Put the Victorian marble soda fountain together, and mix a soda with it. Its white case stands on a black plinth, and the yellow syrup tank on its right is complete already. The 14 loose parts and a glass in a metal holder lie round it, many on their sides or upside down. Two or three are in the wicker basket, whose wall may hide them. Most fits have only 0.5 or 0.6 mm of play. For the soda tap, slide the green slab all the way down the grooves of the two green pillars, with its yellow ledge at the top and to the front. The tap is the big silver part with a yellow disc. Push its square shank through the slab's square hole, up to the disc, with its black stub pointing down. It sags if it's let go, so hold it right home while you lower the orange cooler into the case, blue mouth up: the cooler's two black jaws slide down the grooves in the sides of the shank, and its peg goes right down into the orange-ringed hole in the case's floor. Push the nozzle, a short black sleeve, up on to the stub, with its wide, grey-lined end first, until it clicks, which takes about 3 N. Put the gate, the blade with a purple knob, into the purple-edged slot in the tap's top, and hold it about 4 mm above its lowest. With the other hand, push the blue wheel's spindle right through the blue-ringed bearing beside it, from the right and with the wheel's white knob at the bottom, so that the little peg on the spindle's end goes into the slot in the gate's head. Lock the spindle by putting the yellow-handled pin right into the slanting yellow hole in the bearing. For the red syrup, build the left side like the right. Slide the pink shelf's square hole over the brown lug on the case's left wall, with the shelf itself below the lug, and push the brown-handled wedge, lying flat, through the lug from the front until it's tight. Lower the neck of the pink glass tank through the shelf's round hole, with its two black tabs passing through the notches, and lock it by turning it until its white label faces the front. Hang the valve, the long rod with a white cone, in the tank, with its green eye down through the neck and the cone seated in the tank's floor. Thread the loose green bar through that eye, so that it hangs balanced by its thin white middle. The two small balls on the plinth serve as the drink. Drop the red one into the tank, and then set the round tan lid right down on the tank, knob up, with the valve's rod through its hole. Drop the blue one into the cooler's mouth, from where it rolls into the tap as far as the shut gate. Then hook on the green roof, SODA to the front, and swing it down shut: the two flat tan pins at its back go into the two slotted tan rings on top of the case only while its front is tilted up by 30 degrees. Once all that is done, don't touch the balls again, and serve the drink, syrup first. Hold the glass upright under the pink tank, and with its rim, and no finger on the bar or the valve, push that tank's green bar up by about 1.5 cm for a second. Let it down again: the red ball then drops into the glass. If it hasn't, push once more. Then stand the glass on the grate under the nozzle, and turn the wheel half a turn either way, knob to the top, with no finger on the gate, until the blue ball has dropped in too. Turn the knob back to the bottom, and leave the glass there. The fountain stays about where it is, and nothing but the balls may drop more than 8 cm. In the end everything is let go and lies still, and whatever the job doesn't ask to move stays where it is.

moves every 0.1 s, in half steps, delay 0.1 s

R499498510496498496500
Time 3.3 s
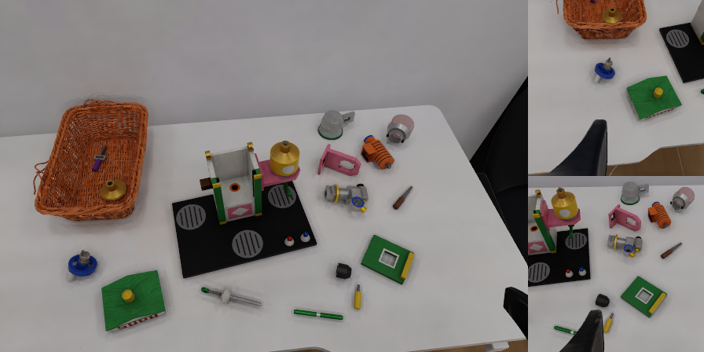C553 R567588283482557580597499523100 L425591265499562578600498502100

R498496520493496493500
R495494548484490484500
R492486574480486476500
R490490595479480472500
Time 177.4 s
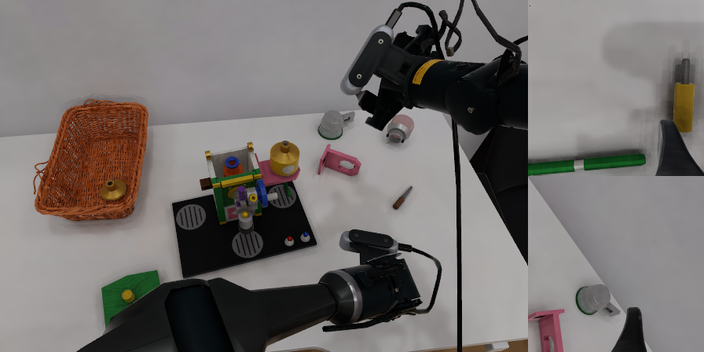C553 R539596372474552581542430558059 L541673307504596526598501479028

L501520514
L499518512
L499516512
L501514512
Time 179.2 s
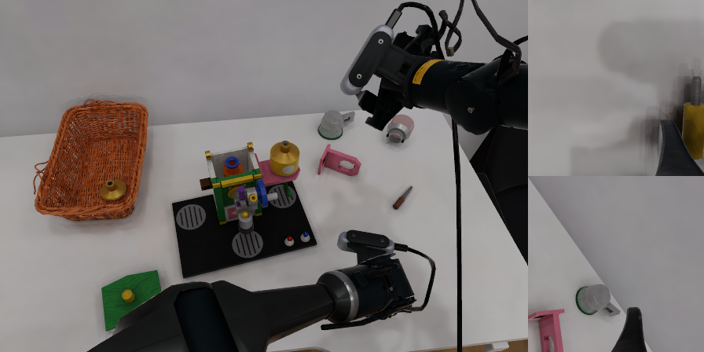C553 R539596372474552581542430558059 L541677309505596527598501480021

L500494498500500502485
L500490498500500502490
L498466498498500502490
L496446496498500502490
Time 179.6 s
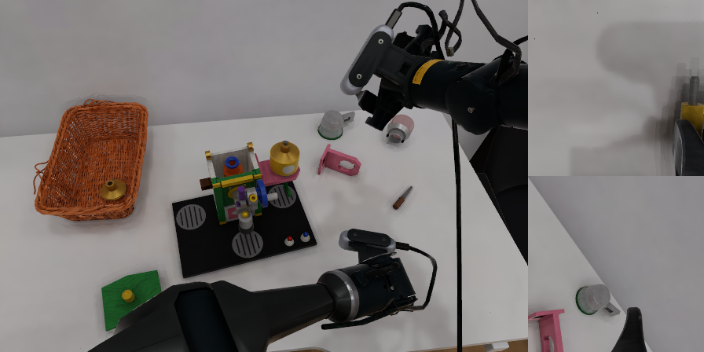C553 R539596372474552581542430558059 L542676309505596527598500480011

L496420496
L497406494
L495424491
L493446487
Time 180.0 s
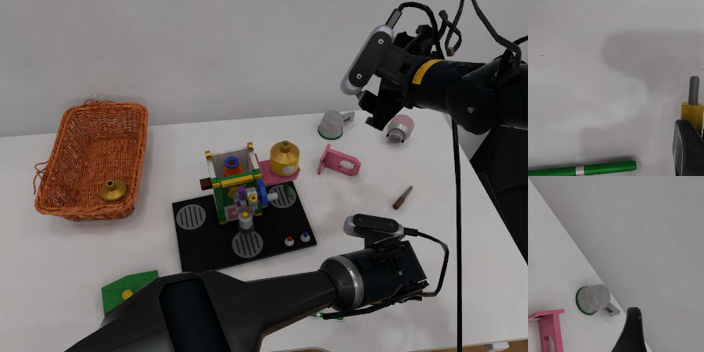C553 R539596372474552581542430558059 L542665311506596528598500479011

L491474485
L491490485
L493496485
L495496485
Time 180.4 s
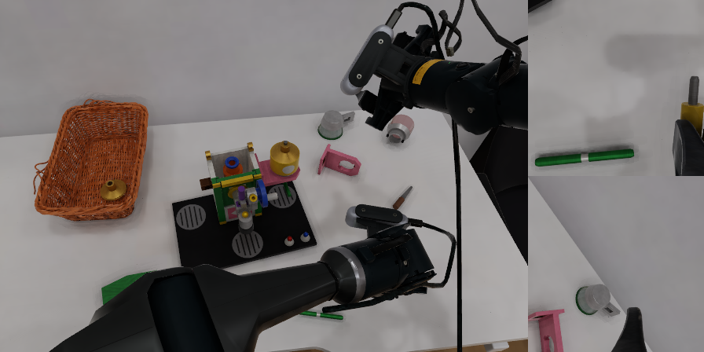C553 R539596372474552581542430558059 L542660311506596528598500480011

L495496485
L495496485
L497496488
L499496492
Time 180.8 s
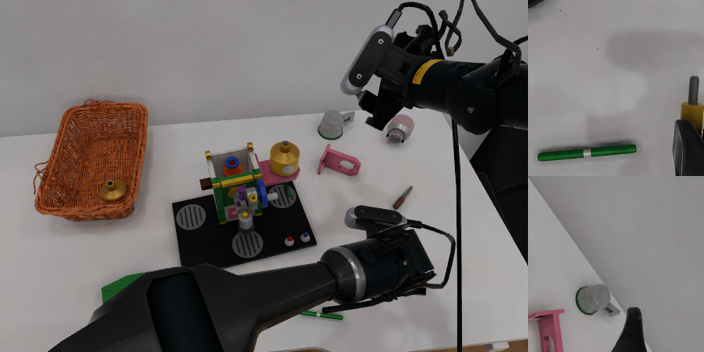C553 R539596372474552581542430558059 L541660310505596527598501480011

L500498496
hold
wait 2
R502500502 L485498507492496499490
L471498513484492498490
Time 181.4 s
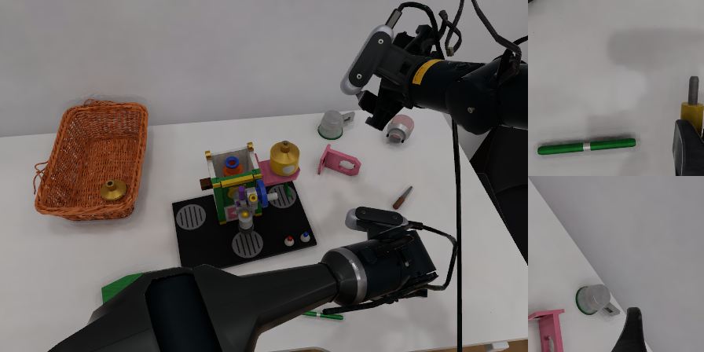C553 R539596372474552581543430558059 L541660309504596526598501480011

R501516506493502493500 L435482527465480490490
R499532512485500486500 L407466541451470483490
R489572511464492474500 L394440551445460470490
R477612508445486464500 L396420554446456460490
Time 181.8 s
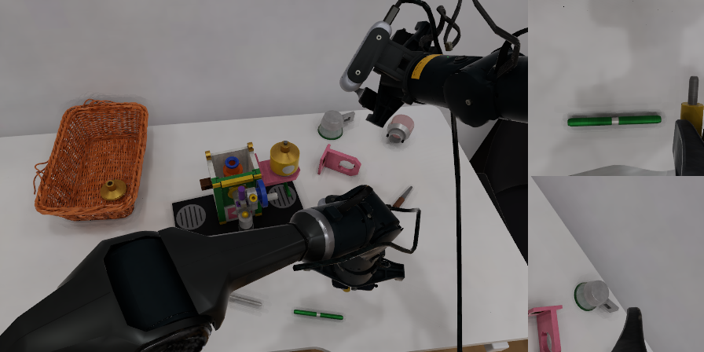C553 R540597373476556580540431560059 L531656311507600506599494491011

R449632485433468467500 L408408551451454449490
R429636465426456472500 L418402550458452443490
R405616442429440485500 L422412554466446442490
R389598426432434497500 L421422560470442445490
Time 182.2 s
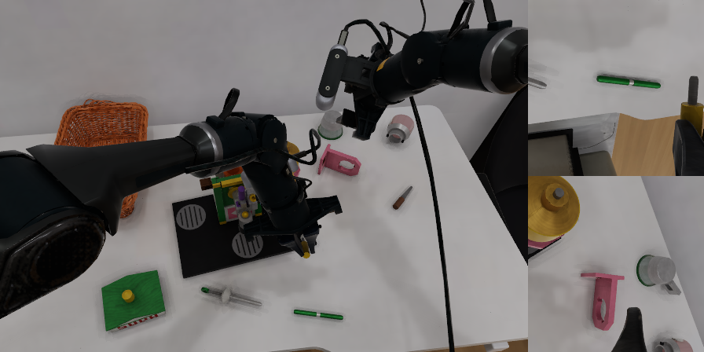C553 R532615372477582552517451585059 L514640319534593483593470523011

R382570417441428510500 L421448568475440449490
R380550413448426519500 L420468572477440451490
R405532426462438520500 L437486562484450464490
R432520441472452517500 L452498551489462475490
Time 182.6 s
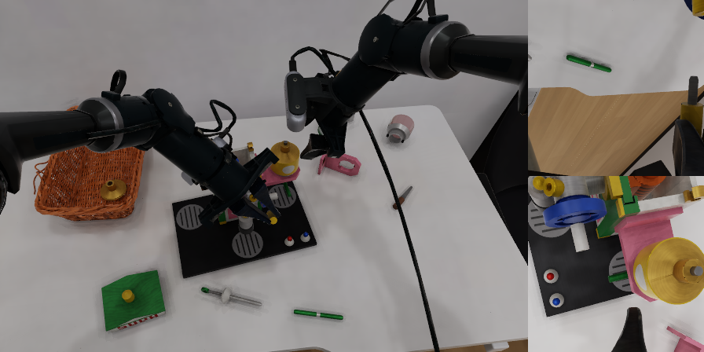C553 R513625362460591513484479596059 L501631328563576486568454557011

R464512462483472510500 L475500532495478487490
R482510478489486505500 L488500517499488494490
R491510485494494501500 L495502510
R495510489496496502500 L495502510
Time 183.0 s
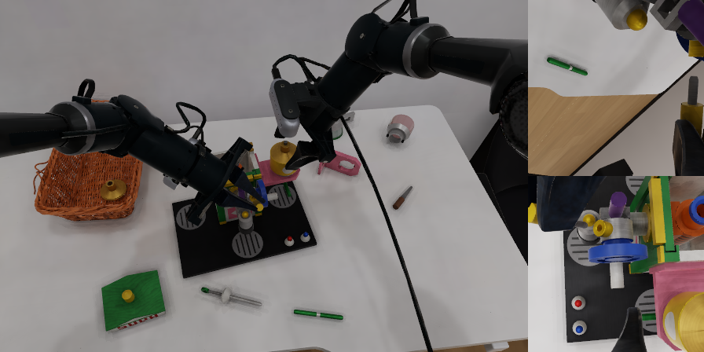C553 R507626358454589500471485594059 L497631332570571491557452566011

R495510489 L495502510
R497512490 L495502510
R499512490 L495502510
R499510492 L497502506
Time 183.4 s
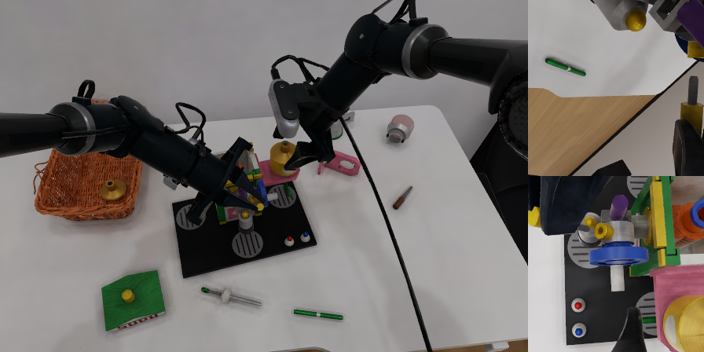C553 R507626357453588499470485594059 L497631333571570492557451566011

R501506492
R501504494
R500502496
hold
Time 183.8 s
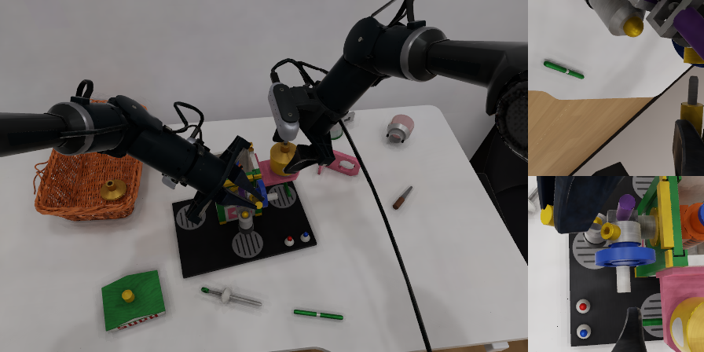C553 R507627356453588498469486594059 L496631333571570493556451567011

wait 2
L500504502500504498490
L499504506
L499506506
L502504504
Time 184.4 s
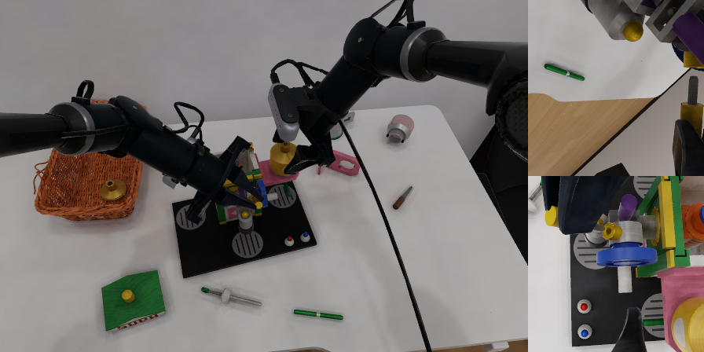C553 R507627356453588498469486594059 L496631334571570493556450566011

L502504502
L502502502
L502502502
L502504504
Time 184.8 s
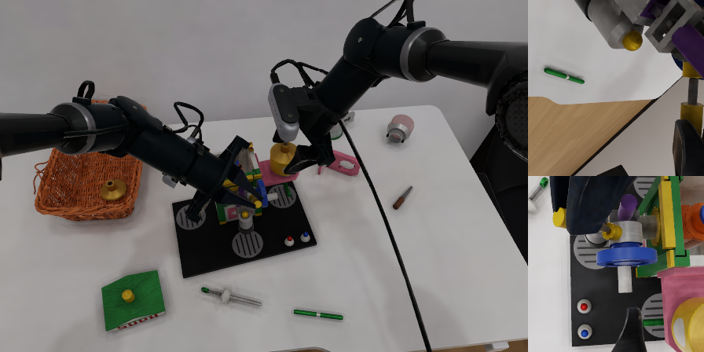C553 R507627356453588498469486594059 L496632335571570493556450566011

hold
hold
hold
hold
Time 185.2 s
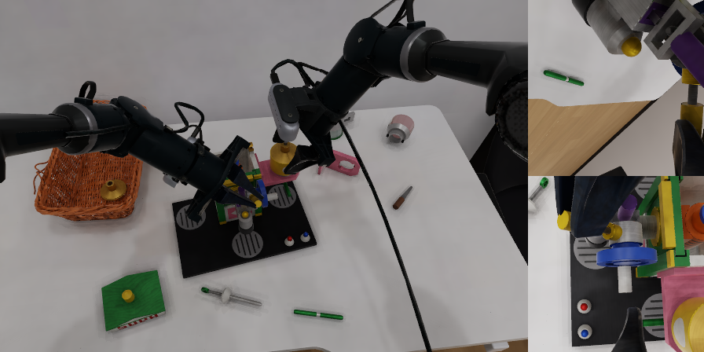C553 R507627356453588498469486594059 L496633335571570493556450566011

hold
hold
hold
hold
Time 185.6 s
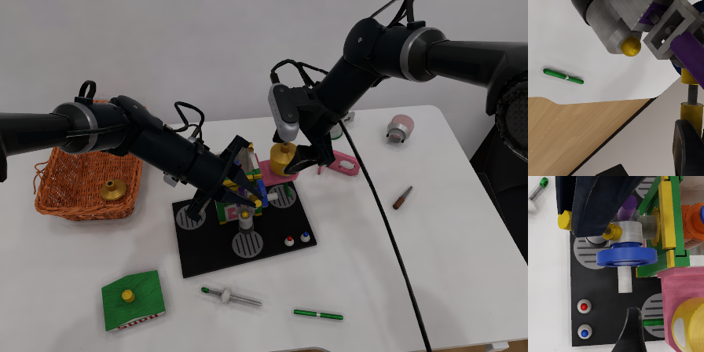C553 R507627356453588498469486594059 L496633335571570492556450566011

hold
L498502502
L498504504
L497508508
L497510512
L495510512502500500490
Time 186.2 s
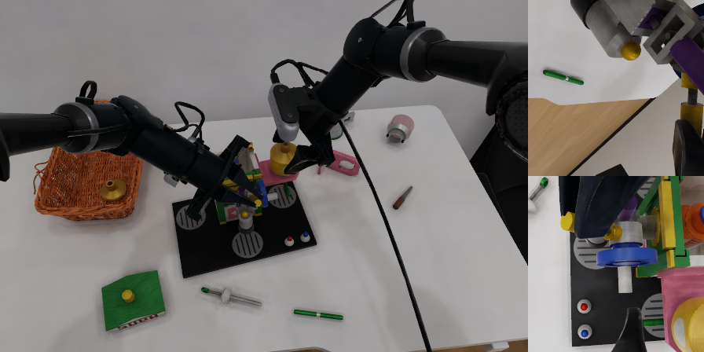C553 R507627356453588498469486594059 L496633336571570492556450566011

L497508510
L497508508
L497506506
L498502504
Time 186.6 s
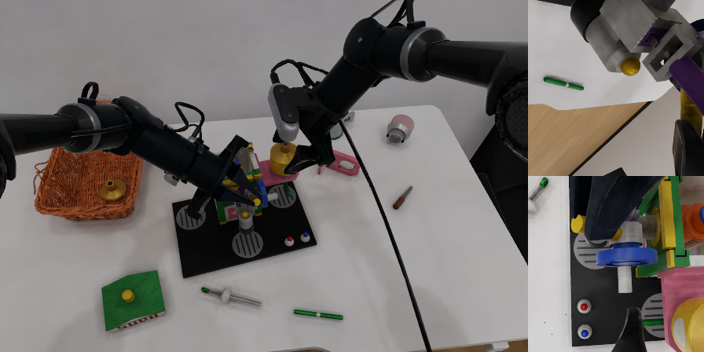C553 R507627356453588498469486594059 L496635337571570492556450566011

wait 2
L500502502502498500514
L500502502502498500510
L500502502500498500507
hold
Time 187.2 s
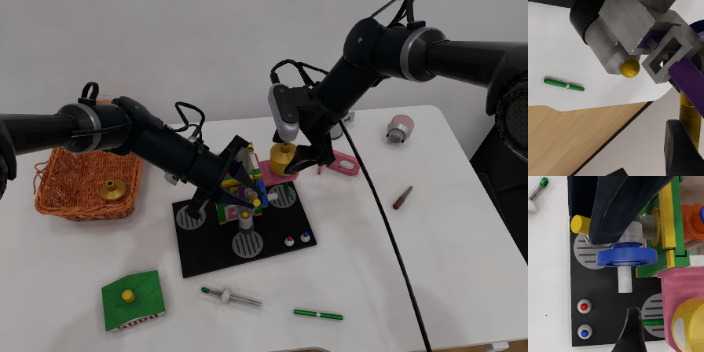C553 R507627356453588498469486594059 L496635337571570492557449565021

hold
hold
L494496501
L488492501
L476480502
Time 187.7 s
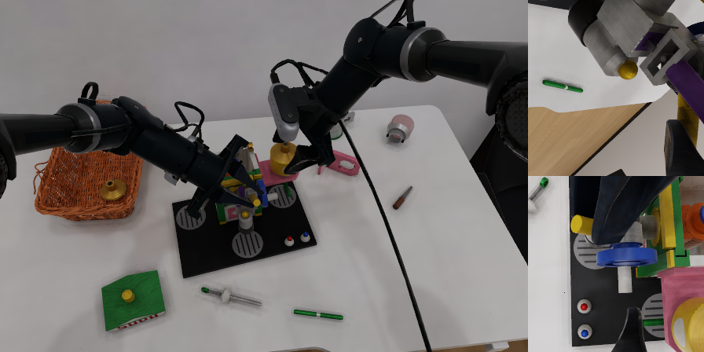C553 R507627356453588498469486594059 L495635338572570492556449565021

L466468500
L468464497
L475470491
L485482488
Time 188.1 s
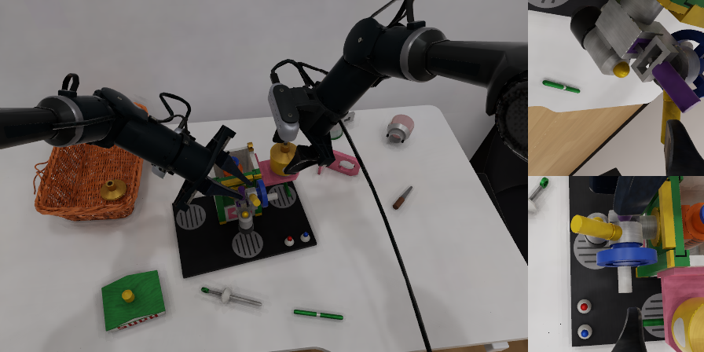C553 R507627356453588498469486594059 L490631340572569495554449566021

L493490485
L497494486
L499496488
L499494488
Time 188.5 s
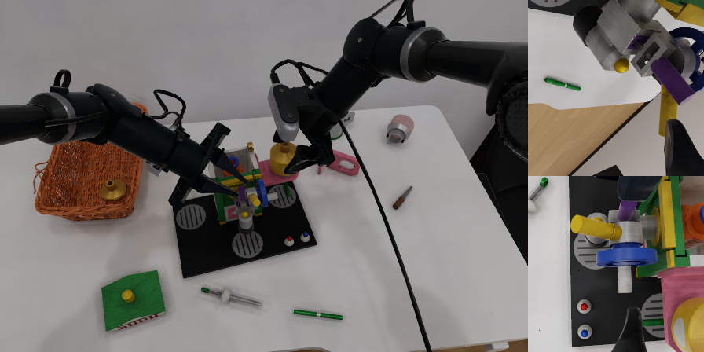C553 R507627356453588498469486594059 L489630340572569495554449566021

L499494488
L499496490
L499498494
hold
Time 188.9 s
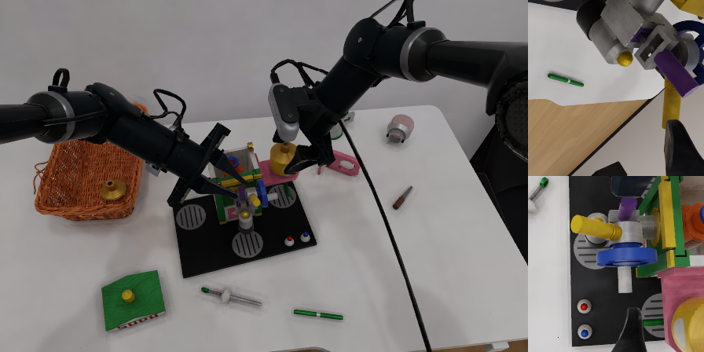C553 R507627356453588498469486594059 L489629339572569493555449566021

hold
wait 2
R513498509500508502500
R526496519499514506500
R560510538497528510488
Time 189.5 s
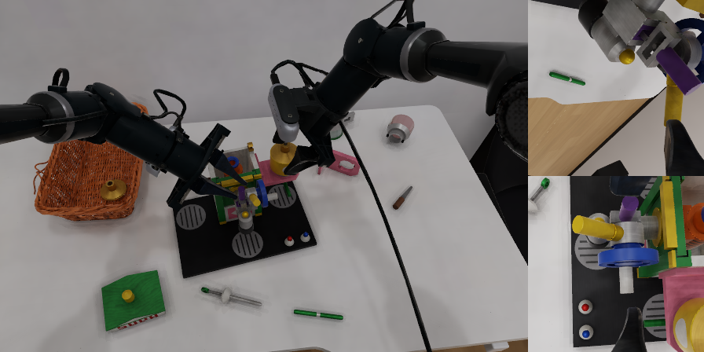C553 R507627356453588497470487595059 L489629339572569493556450566021

R592522560497540512488
R613546570495546508486
R620566569494546503491
R616588560490544499488
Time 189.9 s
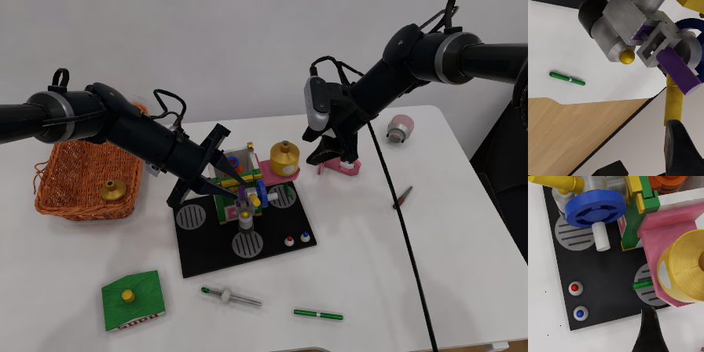C553 R521631363448586504491490599041 L489629339572569493556450566021

R615598554488542499492
R611604552488544499492
R611604552492544497495
R602600561498546498500
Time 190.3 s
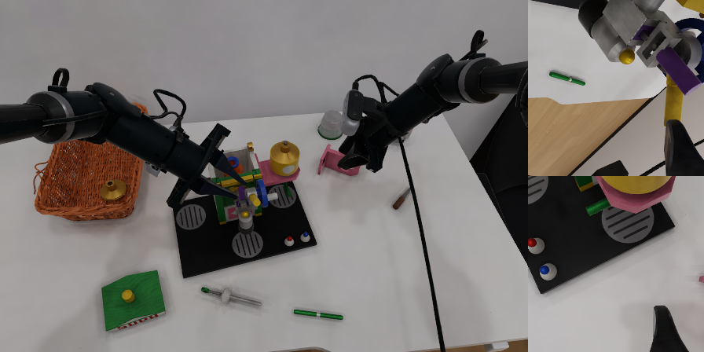C553 R539647370451586509515498599029 L489629339572569493556450566021

R595594570502546498500
R572572564506538499500
R553552554508530497500
R531526535506518497500
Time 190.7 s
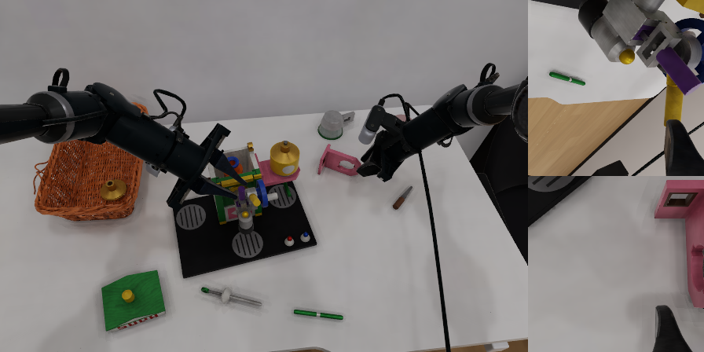C553 R552662378454587519537499593027 L489629339572569493556450566021

R518510524504510498500
R512502515504504498500
R511500513
R511500511
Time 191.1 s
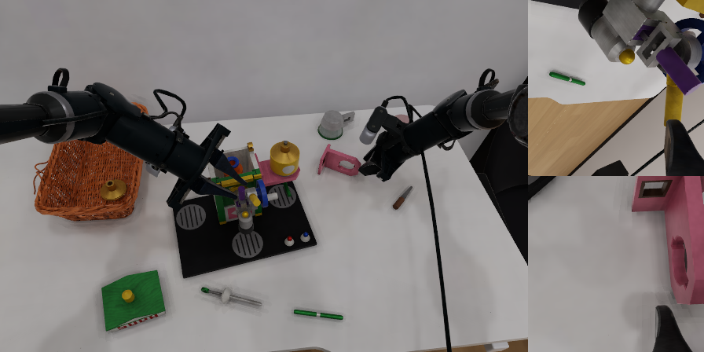C553 R554664380456587522541497591027 L489629339572569493556450566021

R511502511
R509502509
R506502505
hold
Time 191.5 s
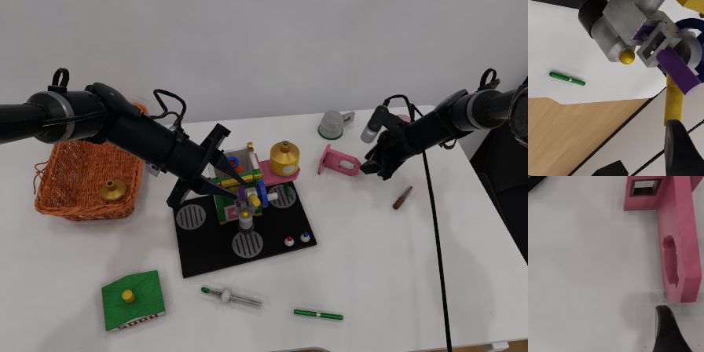C553 R555664382456587524542496591027 L489629339572569493556450566021

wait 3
R496506502
R490512503
R483522506498500502500
R479526508
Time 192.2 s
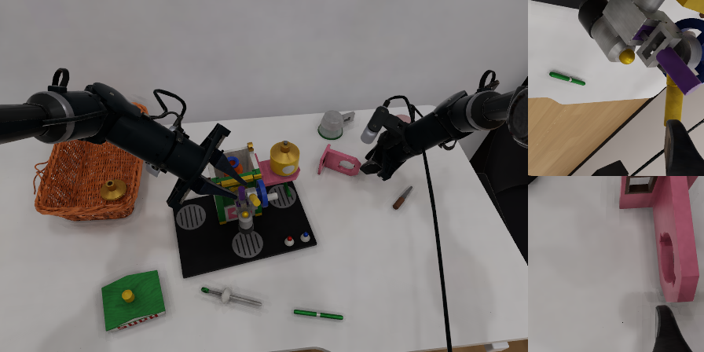C553 R555666382457587524542496591027 L489629339572569493556450566021

R479526508
R482518502
R484514502
R485512505
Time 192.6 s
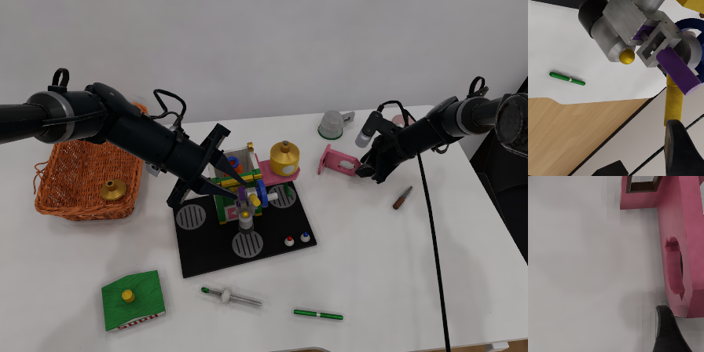C553 R553670383456587523542497591027 L489629339572569493556450566021

R485512505
R485514505
R486512503
R486510503
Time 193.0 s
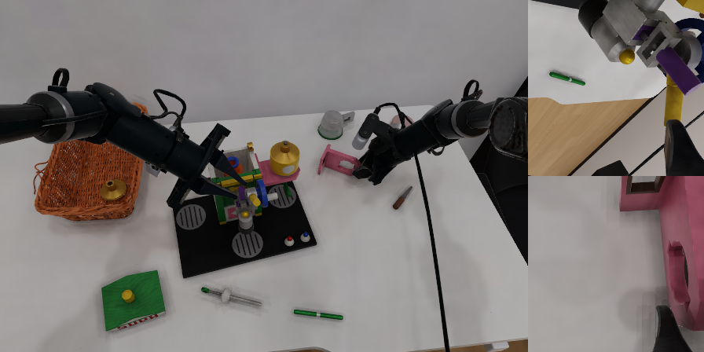C553 R552672384456587524542497591027 L489629339572569493556450566021

R486510503
R488506503
R490502501
R492500499
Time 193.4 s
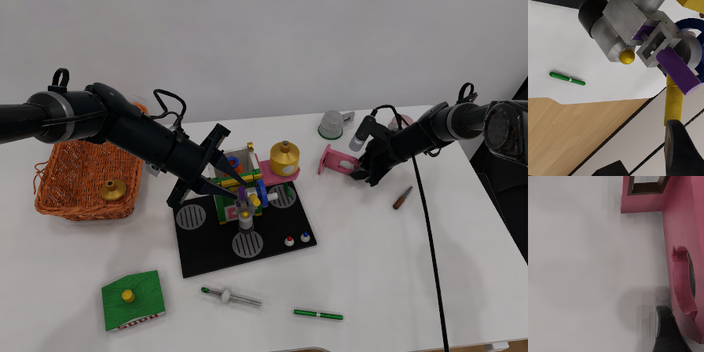C553 R551674384456587524542497591027 L489629339572569493556450566021

R492498499
R492498499
R494500499
R494500499
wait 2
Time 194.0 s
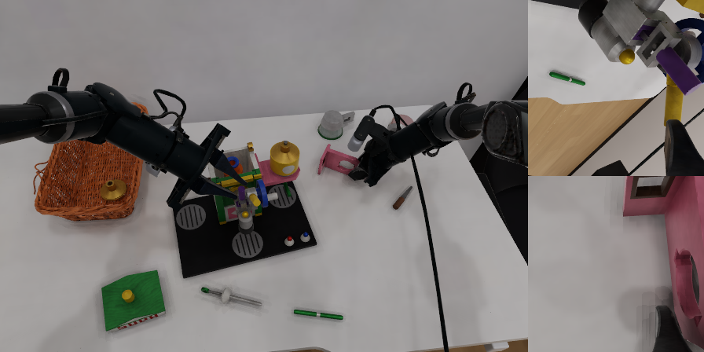C553 R551674384456587523542497591027 L489629339572569493556450566021

hold
hold
hold
R502500500500500500474
R504500500500500500474
